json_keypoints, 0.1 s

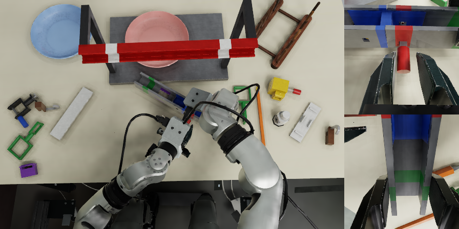R 346 -132 48, 3 1 -100, 86 -51 2, 38. L 338 -55 42, 75 -46 -48, -50 -86 3, 22. Camera 136 -21 830, 28 1 -96, 2 -100 0
{"right": {"points": [343.3, -133.5, 168.0, 321.6, -117.1, 47.6, 371.3, -146.6, 48.5]}, "left": {"points": [248.3, -0.1, 100.3, 327.3, -73.0, 42.9, 348.7, -36.4, 41.5]}}

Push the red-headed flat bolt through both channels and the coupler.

{"right": {"points": [343.4, -133.6, 168.0, 337.9, -126.7, 47.9, 355.1, -136.9, 48.2]}, "left": {"points": [248.1, 1.0, 97.6, 327.5, -70.3, 38.8, 348.5, -34.0, 38.1]}}
